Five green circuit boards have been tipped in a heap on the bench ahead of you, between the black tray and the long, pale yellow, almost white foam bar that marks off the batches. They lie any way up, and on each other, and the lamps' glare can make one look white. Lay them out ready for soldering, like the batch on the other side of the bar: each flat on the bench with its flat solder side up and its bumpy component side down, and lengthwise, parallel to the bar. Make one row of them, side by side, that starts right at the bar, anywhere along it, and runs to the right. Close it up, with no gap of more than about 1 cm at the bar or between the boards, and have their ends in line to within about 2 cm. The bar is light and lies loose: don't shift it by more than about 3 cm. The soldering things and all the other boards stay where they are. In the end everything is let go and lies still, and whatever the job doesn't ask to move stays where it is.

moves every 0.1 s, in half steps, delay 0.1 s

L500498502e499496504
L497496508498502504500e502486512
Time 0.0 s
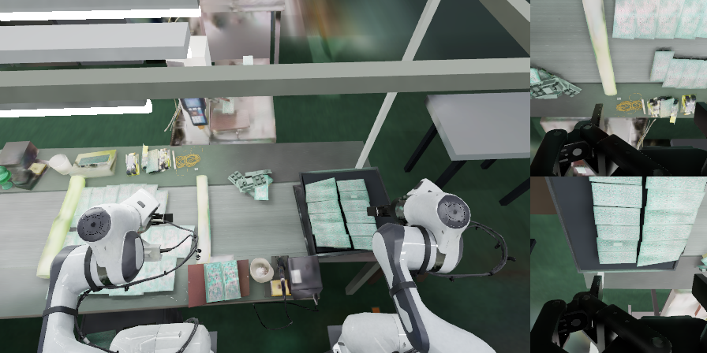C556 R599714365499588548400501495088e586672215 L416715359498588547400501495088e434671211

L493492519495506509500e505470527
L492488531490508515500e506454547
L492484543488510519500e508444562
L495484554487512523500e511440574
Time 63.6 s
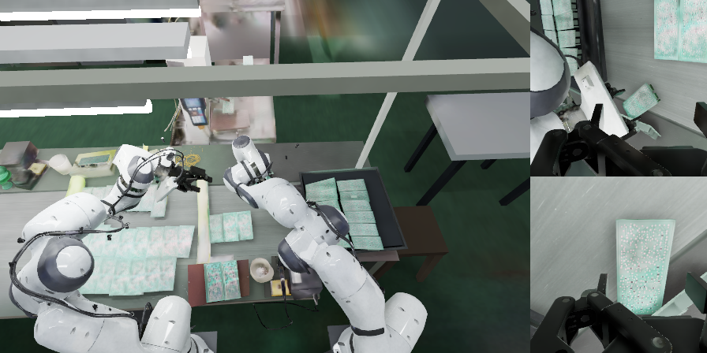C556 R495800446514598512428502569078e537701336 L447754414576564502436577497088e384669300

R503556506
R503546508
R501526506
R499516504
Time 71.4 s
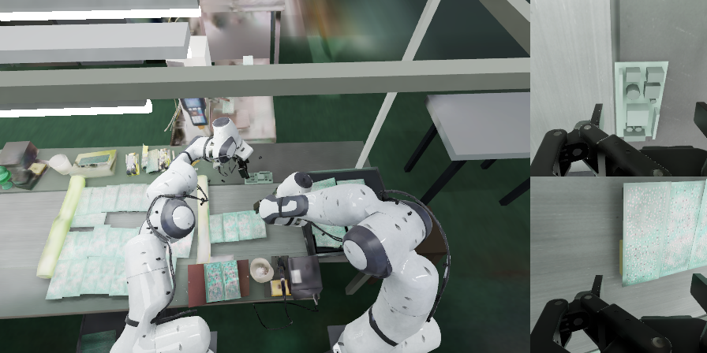C556 R504790403460591511409461491088e574658320 L485797463526597501496500600088e428712351

R525462511495498522500 L498504502
R521470509496498518500 L498504502
R507476505496498516500 L500504500
R515474510496498516500
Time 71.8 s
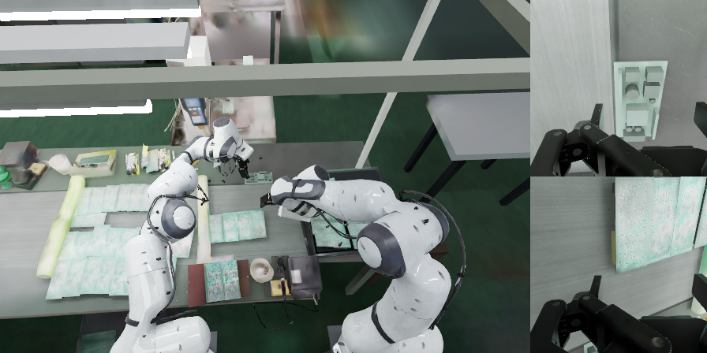C556 R508783405447584508415448491088e581656318 L485797463526597501496500600088e428712351

R517478508496498512500
R510484503499500510500
R504490499
R506490501499498506500
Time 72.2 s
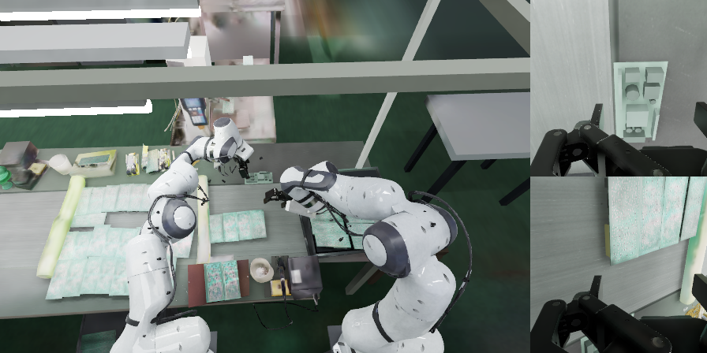C556 R511779407441581507419442492088e583656318 L485798463525597501496500600088e428712351

R508490501499498506500
R509488505499500508500
R510488503497500506500
R504490501497500506500
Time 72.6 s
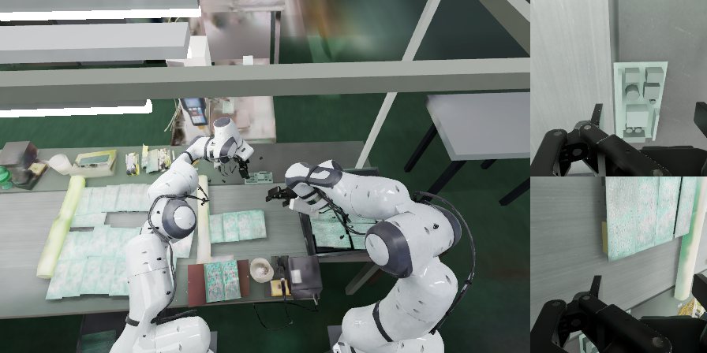C556 R513777408438578505422438492088e585655317 L485798463525597501496500600088e428712351

R502494500
hold
hold
hold
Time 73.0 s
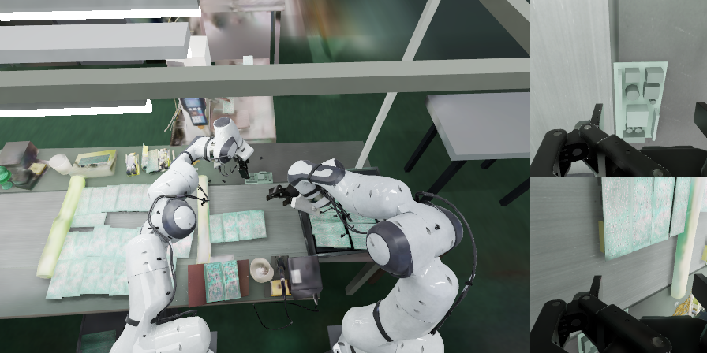C556 R513776408436577505423437493088e585655317 L485798463525597501496500600088e429713351

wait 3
R501494504501500506500 L502514500
R503488508500500514500 L506526499
R506478517498502528500 L512546500
R507472523497504536500 L514552502
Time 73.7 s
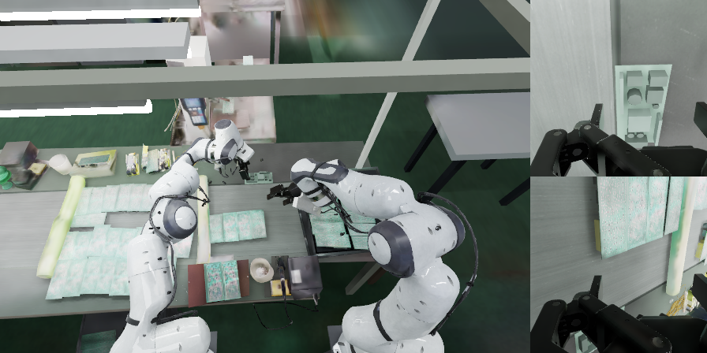C556 R514774409430571505429430494088e588656318 L486803462525597501496500600088e430715351

R507470527499504540500 L514550504
R503470525499504540500 L511540506
R503468525499504538500 L508524503
R505468525501504538500 L504512502
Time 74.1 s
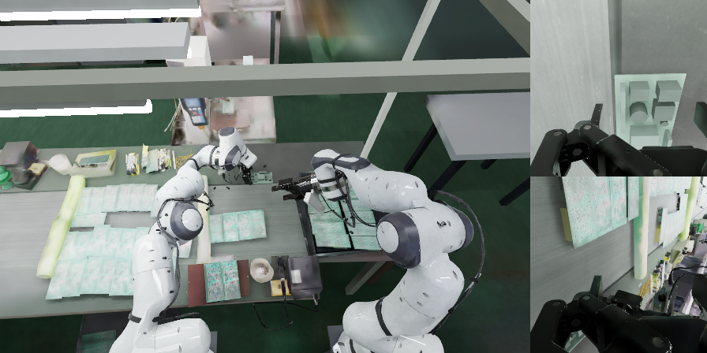C556 R515768414414551507449414497088e594659322 L488811463525597501496500600088e432720352

R505468525499504538500 L500504502500500498460
R505470525499504538500 L500500502500500498460
R505470525499504538500 L502500500500500498460
R505468525499504538500 L502498500500500500460
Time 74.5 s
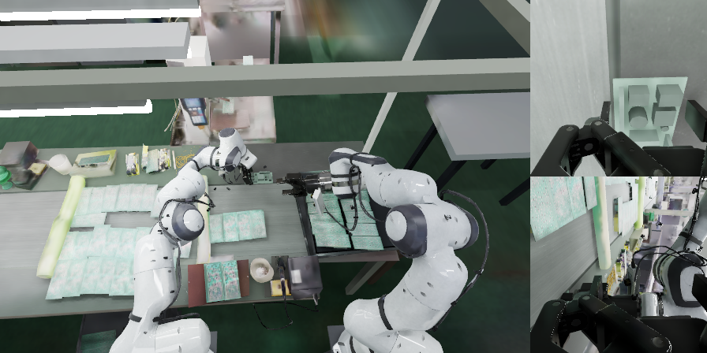C556 R517761419403523510477403499088e603665328 L488812463525597501496500600065e433721352

R495470526499504538500 L502498500500500500460
R484472526499504536500 L500498500500500500460
R473486519501502520500 L498482498500500500460
R470496510 L499468496500500500460
